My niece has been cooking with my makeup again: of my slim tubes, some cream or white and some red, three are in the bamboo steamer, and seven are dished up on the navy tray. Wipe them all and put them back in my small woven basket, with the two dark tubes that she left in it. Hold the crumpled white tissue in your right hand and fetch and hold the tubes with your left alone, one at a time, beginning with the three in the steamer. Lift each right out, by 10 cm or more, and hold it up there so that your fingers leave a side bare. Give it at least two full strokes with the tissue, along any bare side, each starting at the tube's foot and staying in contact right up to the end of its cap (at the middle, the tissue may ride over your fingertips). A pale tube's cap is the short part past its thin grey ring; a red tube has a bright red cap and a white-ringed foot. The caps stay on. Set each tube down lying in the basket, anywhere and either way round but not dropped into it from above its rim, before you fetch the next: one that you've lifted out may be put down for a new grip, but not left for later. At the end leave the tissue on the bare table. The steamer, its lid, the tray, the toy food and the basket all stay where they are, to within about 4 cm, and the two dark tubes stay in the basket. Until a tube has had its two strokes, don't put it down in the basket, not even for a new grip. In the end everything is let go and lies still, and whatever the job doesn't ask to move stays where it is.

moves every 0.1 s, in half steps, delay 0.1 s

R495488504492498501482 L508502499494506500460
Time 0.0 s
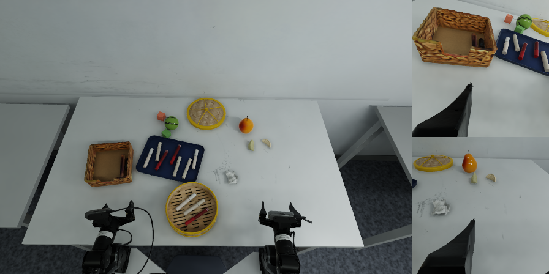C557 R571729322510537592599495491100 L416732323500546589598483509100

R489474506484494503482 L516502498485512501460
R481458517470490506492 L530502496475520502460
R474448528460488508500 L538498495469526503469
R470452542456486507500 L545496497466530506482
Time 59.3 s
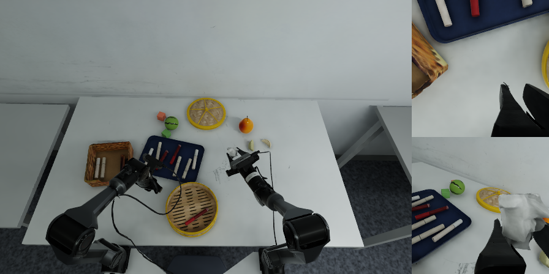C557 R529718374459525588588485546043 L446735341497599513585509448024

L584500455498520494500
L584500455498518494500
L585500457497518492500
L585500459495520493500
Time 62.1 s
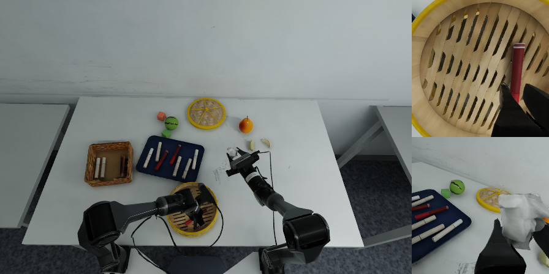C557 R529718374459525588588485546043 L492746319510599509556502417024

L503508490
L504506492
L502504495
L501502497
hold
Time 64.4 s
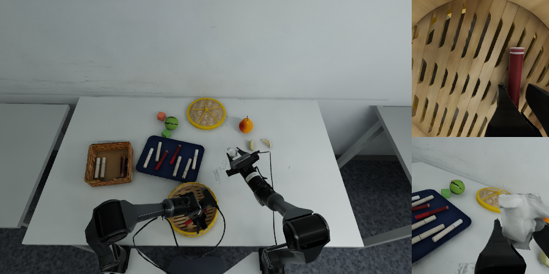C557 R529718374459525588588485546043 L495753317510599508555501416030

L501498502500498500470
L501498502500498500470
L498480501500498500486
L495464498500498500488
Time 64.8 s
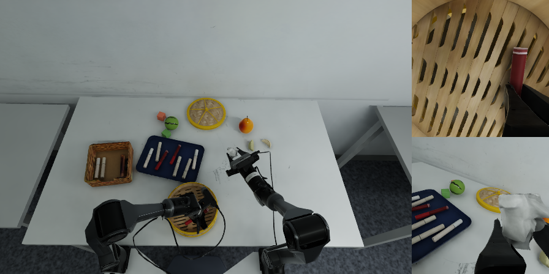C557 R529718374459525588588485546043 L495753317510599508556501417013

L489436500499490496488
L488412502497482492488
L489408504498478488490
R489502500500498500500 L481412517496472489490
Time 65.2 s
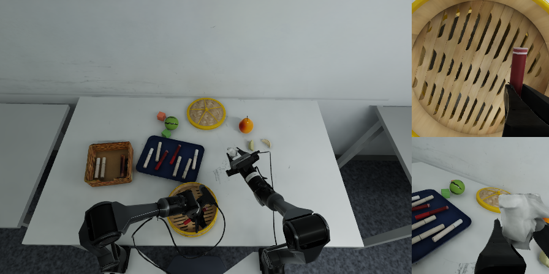C557 R529718374459525588588485546043 L493743317511599507561499421013

R476504498500496500500 L471416532495470487490
R471504497500494500500 L470426536496472489490
R450508497500488500500 L466436548495472487490
R433514496500484500500 L463444558495470487490
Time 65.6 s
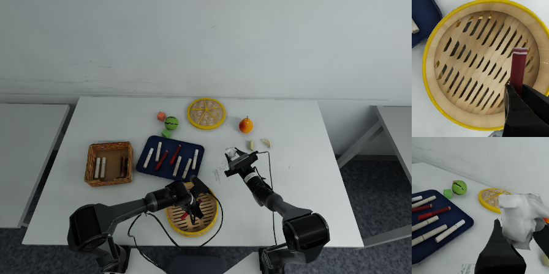C557 R526718373457525587586485548043 L488732322516598507573493432013

R444510499500486500500 L471458544497478491490
R440510498501486502500 L470460547499480490490
R431512497501484502500 L466458554498478488490
R444510499502486499500 L473464544499484490490
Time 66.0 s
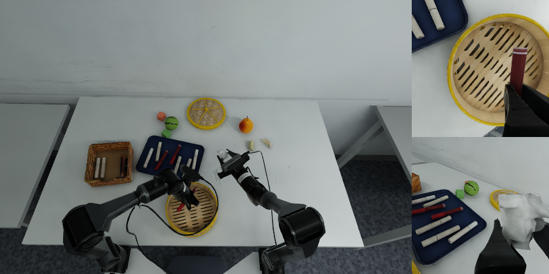C557 R516720372449525582582485555043 L483728331520598508582488444013

R440510498502486499500 L472460546498482488490
R431510497502484499500 L468458552498478488490
R444508497500486500500 L474462541499484490490
R441510496500486500500 L471460544499482490490
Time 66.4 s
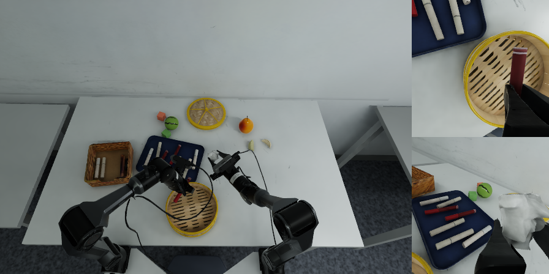C557 R506722371443525578577484562043 L478724339523597508588483455013

R430514495500484500500 L466456553498478488490
R444512497500486500500 L472464542499484490490
R439512494502484499500 L471460544499482490490
R432512494502482499500 L467458550497480491490
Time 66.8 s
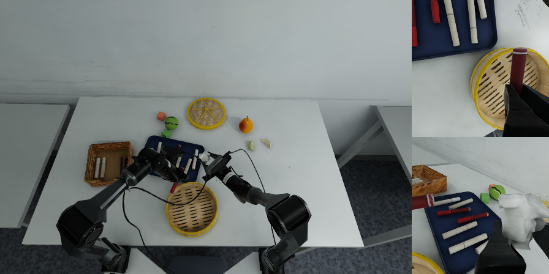C557 R499723370438525574573485566043 L474719346527596510591478465013

R441510496500486500500 L472464542497482491490
R439510494500484500500 L470458542497480491490
R433512496500484500500 L467450544496478489490
R439512496500484500500 L470452540497480491490
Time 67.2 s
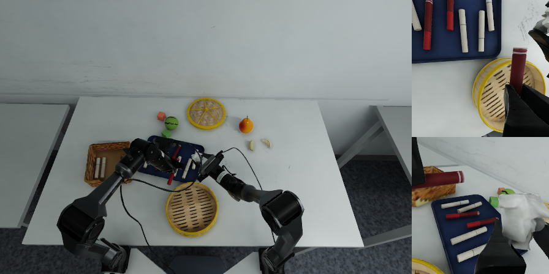C557 R489724370432524569568484572043 L469713354531594512593473476013

R435512498500484500500 L481468524497486492490
R437512501499484498500 L492484507497494497490
R437512501499484498500 L496492501
R447508500497486499500 L498492501
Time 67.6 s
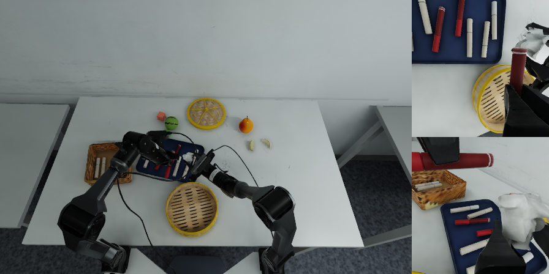C557 R480725371427523564562483577043 L466710357532594513594470482013

R457504498497488499500 L500492500
R463502498497490499500 L500492500
R468502499497490497500 L498494501
R472504499497492497500 L498496501
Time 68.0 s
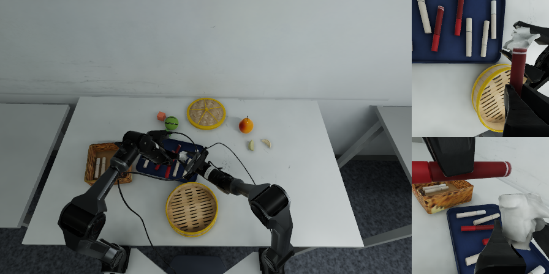C557 R475724371424523561558483580043 L466709357533594513594470482013

R474506499497492497500
R474506499497494497500
R474506499497494497500
R480506497497494499500
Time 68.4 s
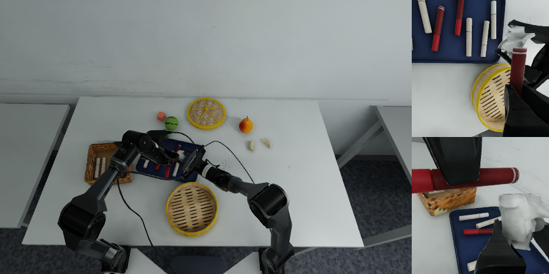C557 R472723371422523558556483581043 L466709357533594513594470483013

R486508496
R488510496
R490508497
R490508497
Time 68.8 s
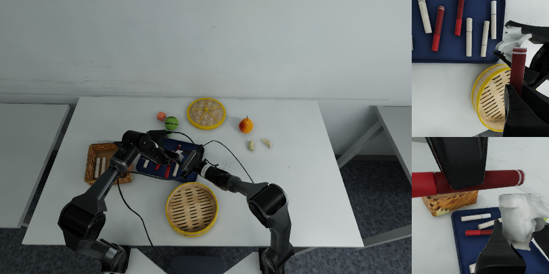C557 R471723371422524557555484582043 L466709357533594513594470483013

R493506498
R495504498
hold
hold
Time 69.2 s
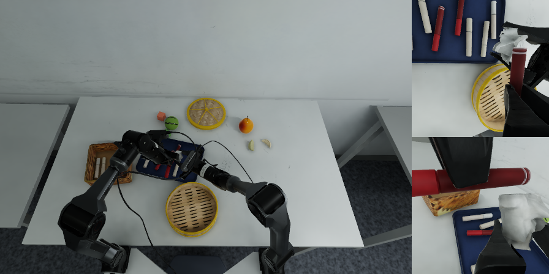C557 R470724371421524556554484583043 L466709357533594513594470483013

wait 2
R494476502
R486450503500502500500
R490458501
R496468499
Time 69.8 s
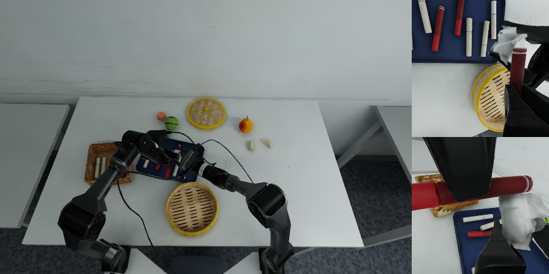C557 R468721371422526557554484582043 L466709357533594513594470483013

R500482487
R498484475
R494486453
R492486437
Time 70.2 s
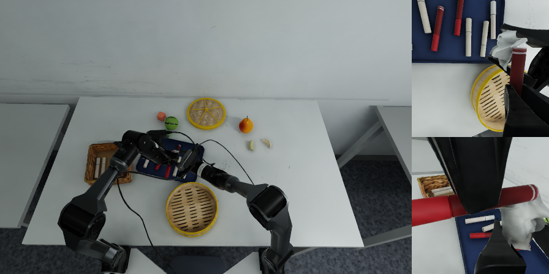C557 R468722368422527556554485583043 L466709357533594513594469483013

R491484427
R491484422506502504500
R491484422506502504500
R492482424506502504500
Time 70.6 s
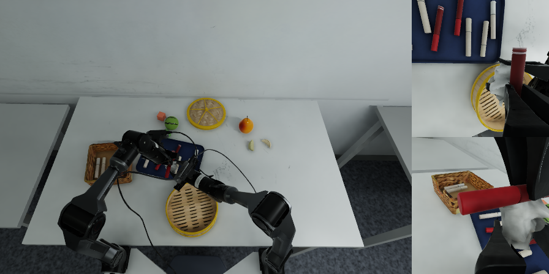C557 R465723354422528556553484583043 L466709357533594513594469483013

R493482426506502504500
R492480424506502506500
R502504446506502506500
R513528470506502506500
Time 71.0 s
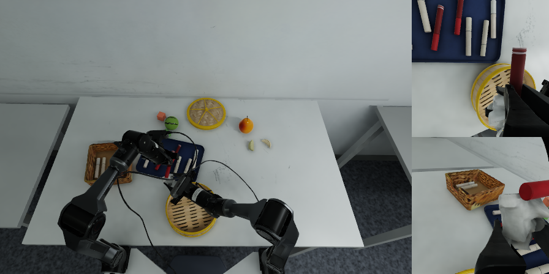C557 R463724342422528556554485583043 L466709356533594512594469483013

R520532501506502506500
R523538522505502502500
R523520551
R522504573
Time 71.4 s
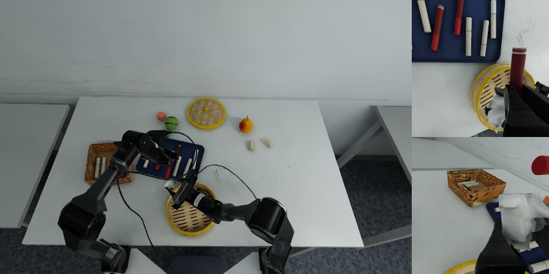C557 R466729344422525557554483582043 L466709356533594513594469483013

R517492572
R514490574
R515494578
R514498574
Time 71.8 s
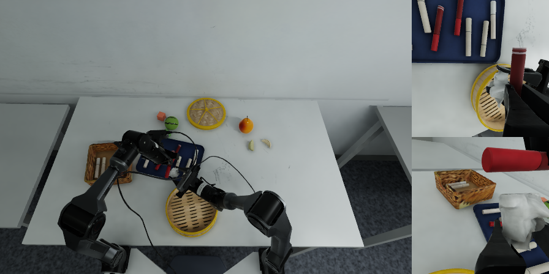C557 R468727357421524557554483582043 L466709357533594513594469483013

R511486573
R509474573
R507476557
R502462535
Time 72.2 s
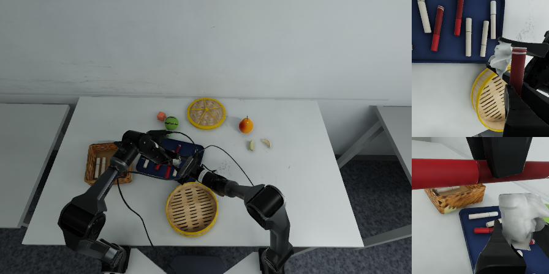C557 R469724369421524557554483582043 L466709357533594513594469483013

R493448517
R494460508
R501472504
R500482489
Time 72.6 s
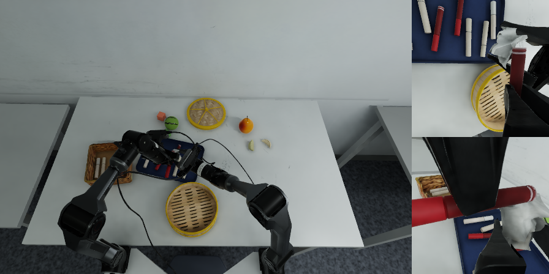C557 R468721371422527557554484582043 L466709357533594513594469483013

R500484477
R497486455
R493486439
R491484427504500505500
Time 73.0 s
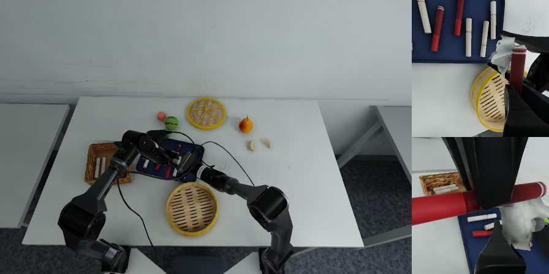C557 R467722365422528556554484583043 L466709357533594513594469483013

R491484422504502505500
R491482422506502506500
R492482424506502506500
R493482426506502506500
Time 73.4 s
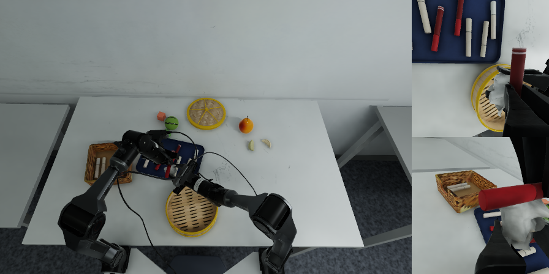C557 R465723351422528556554484583043 L466709357533594513594469483013

R492480424506502506500
R506502445506502506500
R520526467506502506500
R549520483506508506500 L484504503499498503490
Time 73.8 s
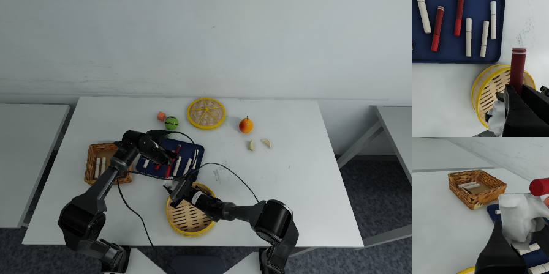C557 R464724341421526556554484583043 L466709357533594513594469483013

R573514491505514502500 L470510506499496504490
R587506499503518501500 L447518512498494507490
R592494508503520503500 L431524514497494510490
R590484521503520503500 L421524517500494511490
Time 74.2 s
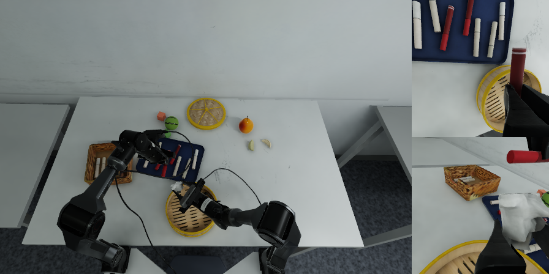C557 R476728339425526561559484579043 L459711359530595513595472487013

R591482535503522503500 L419524516498494513490
R588480545503522503500 L419524516498494513490
R584478551503520503500 L419524518498494511490
R580478552503518503500 L419526518498494511490
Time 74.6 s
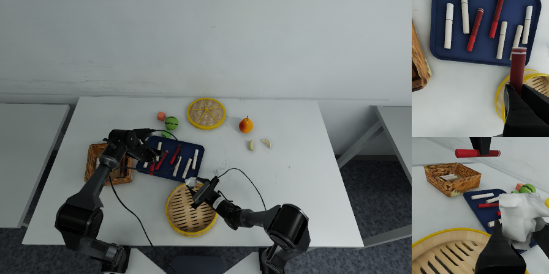C557 R490726346433525570568484571043 L445715362522596514597479492013

R577480549503518501500 L419530518496494512490
R578484546500518500500 L419534518496494512490
R578486546500518500500 L419534518496494512490
R578486546500518500500 L420534520496494512490
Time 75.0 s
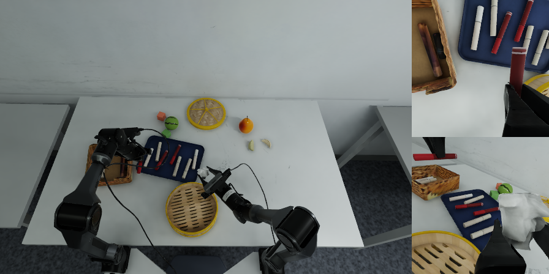C557 R502722355440524577575484564043 L431719365516598514599484497013

R576486547500518500500 L420532520498494511490
R576486547500518500500 L420532520498494511490
R576484547500516500500 L419530523498494513490
R574480548501516502500 L419532523496492514490
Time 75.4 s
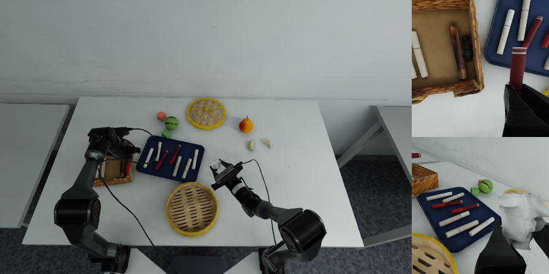C557 R514721363449525582582484556043 L418723368509599513600491502013

R572478549503516501500 L419530523498492511490
R573476550503518501500 L418526527500492511490
R573476550503518501500 L418524527500494513490
R550482533502512499500 L420526526500494513490
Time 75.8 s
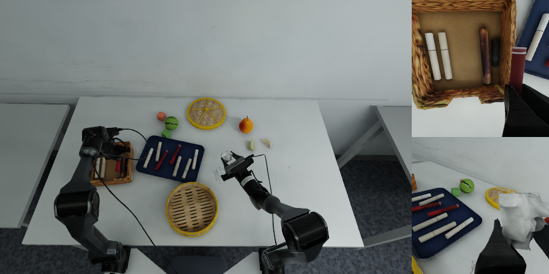C557 R526719372457525587587485547043 L404728371502599511600497508013

R526490514502506499500 L420528526500494513490
R510494503 L424538525498494513490
R507494502 L428546524498494513490
R507494502 L441560519500494511490
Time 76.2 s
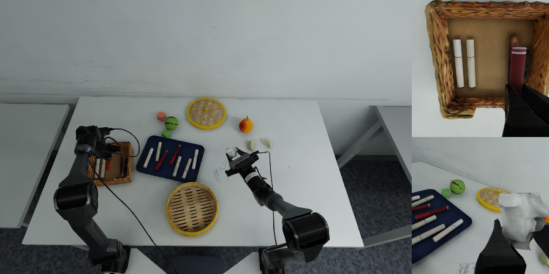C557 R528718374459525588588485546043 L392734374494599510599505512013

R506494500 L450568516501494510490
R504494501 L467572510500496506490
R503494501 L480572505
R502496499 L490562501
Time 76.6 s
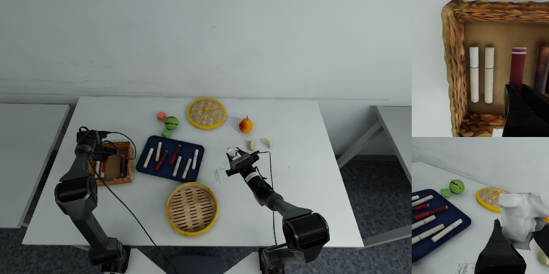C557 R529718374459525588588484545043 L385745376490599510599509513013

L494540500
L496534499
L496532499
L496532499
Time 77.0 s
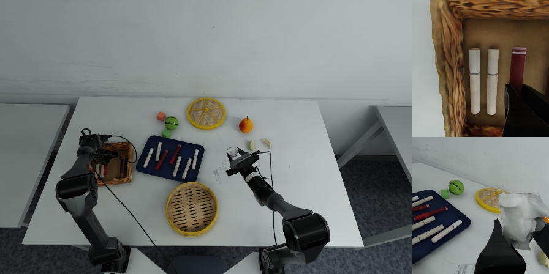C557 R529717374459524588588484545043 L385751376490599510599509513013

L497530497
L497526497
L497526499
L497526499
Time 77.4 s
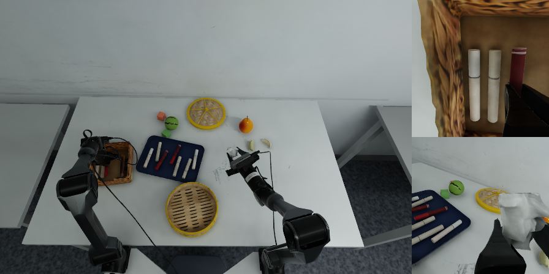C557 R529717374459524588588484545043 L384754376490599510599509513013

L497526497
L499520496
L499512496
L499508498
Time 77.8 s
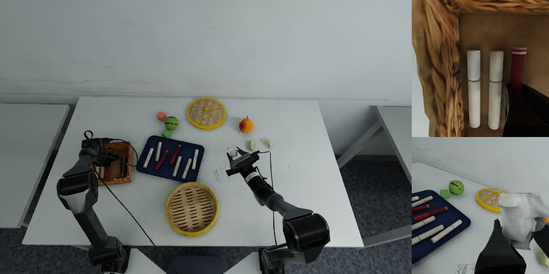C557 R529717374459524588588484545043 L384757376490599510599509513013

L499508498
L499508498
L499508498
L499506498
L499504498
hold
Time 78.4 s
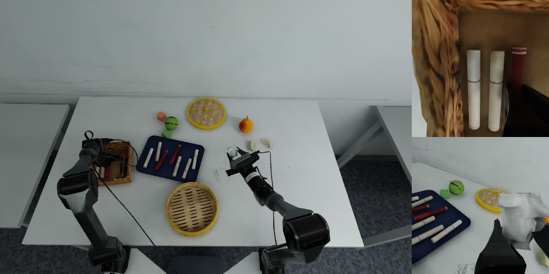C557 R529717374459524588588484545043 L384757376490599510599509514013

hold
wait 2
L500500500500500500514
L500500500500500500511
L500500500500500500507
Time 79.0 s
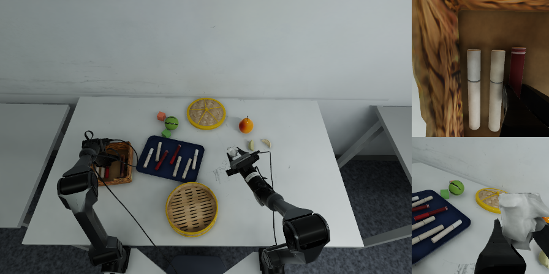C557 R529717374459524588588484545043 L384758375490599509599509514024

hold
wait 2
L503476497
L506452494
L513412489500502500500
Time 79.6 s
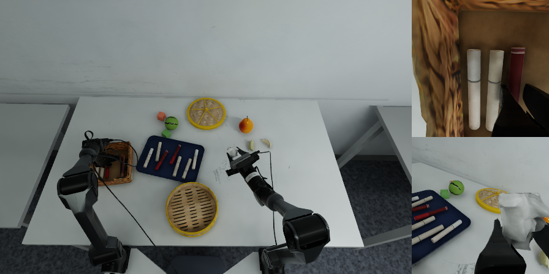C557 R529717374459524588588484545043 L384756375490599509599509514023

L517378488502504499500
L539382501503506497500
L563402509502508495500
L581442520501510496500
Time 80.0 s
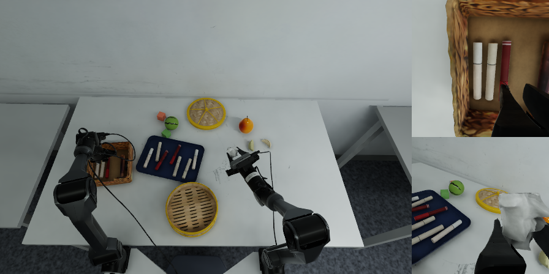C557 R529717374459524588588484545043 L387740374489599510599509513023

L590470527500510494500
L590484532502508493500
L588494532502506493500
L588500532500506494500
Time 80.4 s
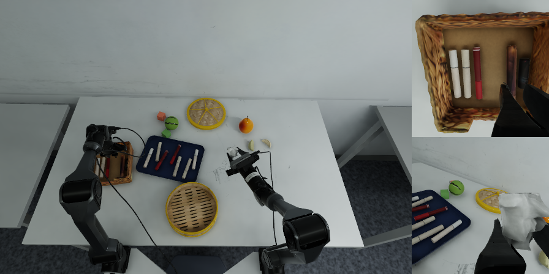C557 R529717374459524588588484545043 L400736379491599511599508508023

L587500530500506494500
L587500530500506494500
L587500530500506494500
L589500530500506494500
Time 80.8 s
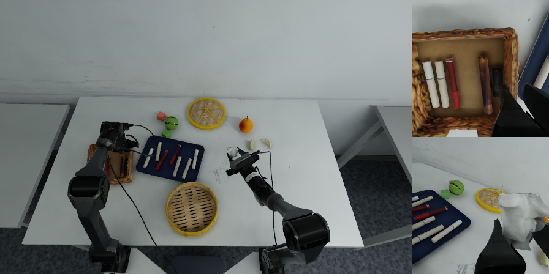C557 R529717374459524588588484545043 L413738385493599512600507504023

L589500530500506494500
L589500530500506494500
L588500528500506494500
L586510527500506494500
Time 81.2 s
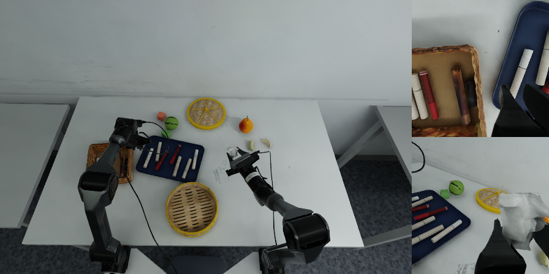C557 R529717374459524588588484545043 L425739390495599513600505501023

L583520524498506494500
L571534519498506494500
L558538513498506494500
L546534511500506494500
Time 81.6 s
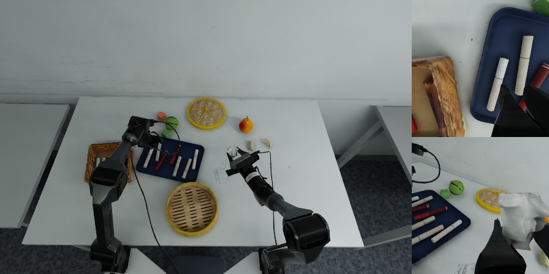C557 R529717374459524588588484545043 L435745393496599511600504497023

L536516511502504493500
L529510511504502494500
L527512510504502494500
L526514508
